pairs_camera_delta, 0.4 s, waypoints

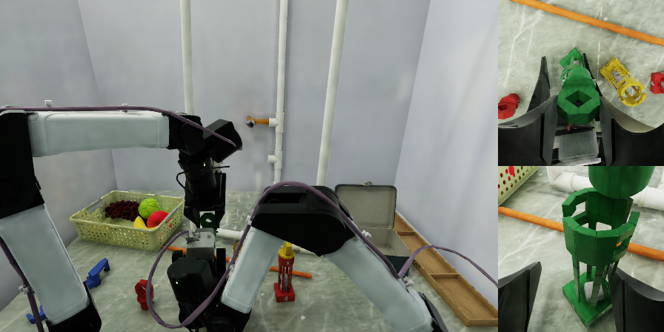R -118 252 693, -8 -30 95, 100 -2 8, 64. L -95 128 635, 4 64 77, 100 -4 -1, 38. Camera 520, 0 -94 -35

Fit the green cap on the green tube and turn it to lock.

L: position x=-3 y=+8 z=-3 rotation rx=-1.7 ry=-9.3 rz=-1.9 grip=-38
